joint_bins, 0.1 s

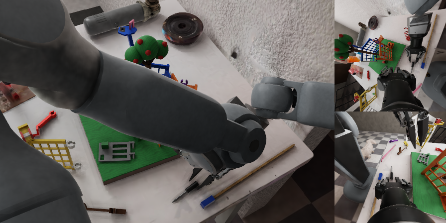R joints -20 40 -48 90 19 -1 -57, 350 -84 14, -18 66 -73, 96 28 1, 29. L joints 137 83 -83 -115 -138 31 -57, 406 -29 155, 47 0 -88, -80 -43 -43, 16. Camera 66 184 845, 51 -28 -81, -38 -92 8

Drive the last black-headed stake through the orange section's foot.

128 128 128 128 128 126 127 0 128 128 128 128 128 128 128 42
